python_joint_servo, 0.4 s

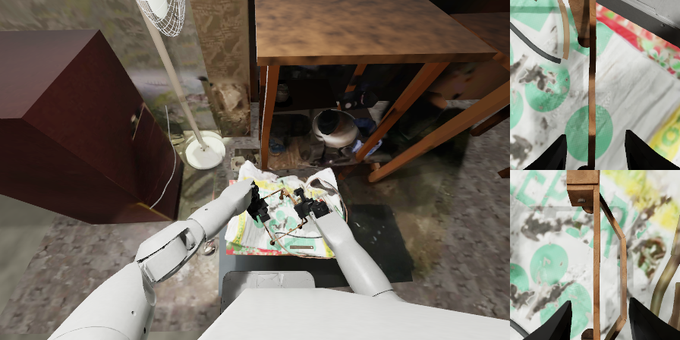R joints 5 -15 18 79 2 -41 17, 480 -162 145, 40 23 -89, 47 -88 -1, 41. L joints 27 19 -62 -57 -36 -33 72, 421 43 141, -42 -22 -88, -48 88 1, 41. Torso joints -371. Base. Camera 161 62 1072, 51 1 -86, 0 -100 -1
right.servo_j([0.087, -0.266, 0.316, 1.377, 0.035, -0.709, 0.292])
right.gripper.move(0.041)
left.servo_j([0.479, 0.333, -1.083, -0.998, -0.624, -0.572, 1.253])
left.gripper.move(0.041)
torso.move(-0.371)
base.move(0.000, 0.000, 0.000)

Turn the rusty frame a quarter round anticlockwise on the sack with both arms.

right.servo_j([0.076, -0.255, 0.320, 1.332, 0.041, -0.676, 0.292])
right.gripper.move(0.000)
left.servo_j([0.482, 0.309, -1.092, -0.943, -0.647, -0.599, 1.211])
left.gripper.move(0.000)
